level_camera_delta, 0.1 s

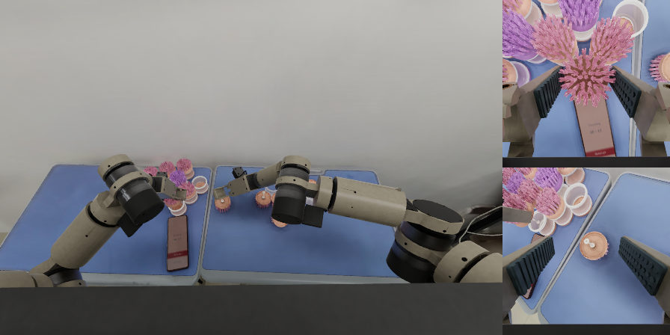R -75 624 375, -53 80 29, 80 34 50, 68. L -241 639 365, 1 94 34, 100 0 -2, 50. Base. Head 0 53. Camera 721, 0 80 60, 100 0 0

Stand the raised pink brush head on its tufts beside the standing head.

R502493500491509504501 L500488501500500498485 B500500500 E500499
